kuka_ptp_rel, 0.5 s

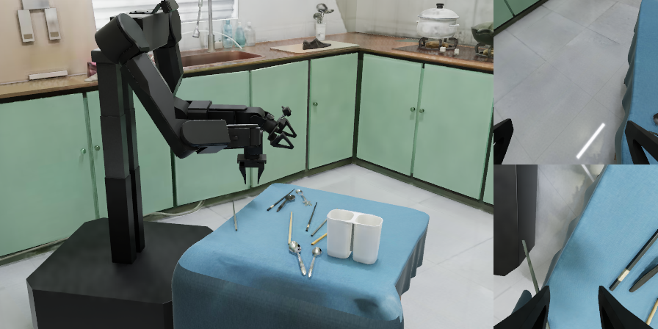R joints -35 7 57 -65 -22 53 76, 492 -6 89, 0 1 -100, 99 16 0, 41. L joints 6 -8 0 86 0 0 -36, 604 268 159, 82 9 -56, 0 -99 -15, 99. Torso joints 115. Base. Camera 835 -1909 856, -18 92 -34, 98 19 0

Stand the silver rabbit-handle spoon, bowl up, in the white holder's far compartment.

R: GRIP(40.7)
SET_base({forward 24.5, left 1.0, turn_left 1.69})
